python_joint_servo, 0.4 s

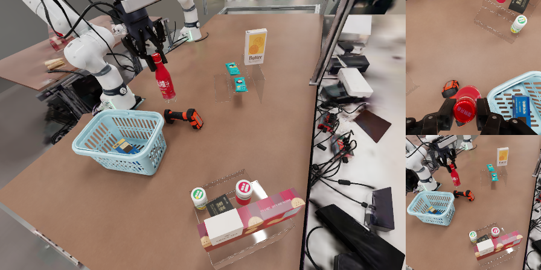R joints 8 -33 -18 -139 -12 122 12, 447 -104 379, 24 -5 -97, -24 -97 -1, 27. Camera 841 -541 643, -36 56 -75, 91 41 -13
arm.servo_j([0.133, -0.574, -0.310, -2.419, -0.205, 2.129, 0.201])
arm.gripper.move(0.027)

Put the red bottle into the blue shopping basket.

arm.servo_j([0.059, -0.655, -0.370, -2.466, -0.267, 2.126, 0.129])
arm.gripper.move(0.000)
